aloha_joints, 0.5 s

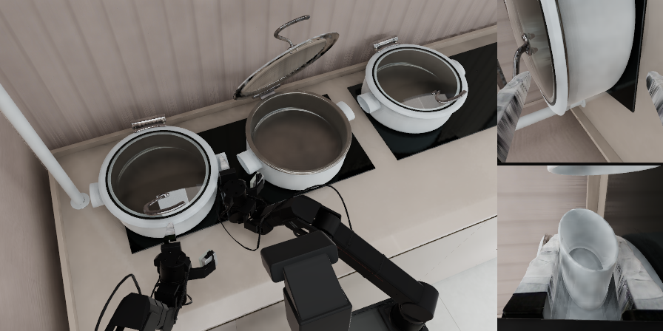R joints 43 151 -101 -49 -47 91, 540 11 78, 99 -6 -14, -14 0 -99, 42. L joints -31 92 -16 -54 20 82, 330 203 117, 87 -15 -46, -46 7 -89, 98. Camera -111 148 1120, 51 -17 -84, -32 -95 0
[-0.545, 1.610, -0.279, -0.947, 0.345, 1.426, 0.97, 0.754, 2.636, -1.763, -0.858, -0.818, 1.582, 0.41]

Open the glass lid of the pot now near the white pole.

[-0.550, 1.617, -0.282, -0.944, 0.343, 1.426, 0.98, 0.754, 2.636, -1.763, -0.858, -0.818, 1.582, 0.00]
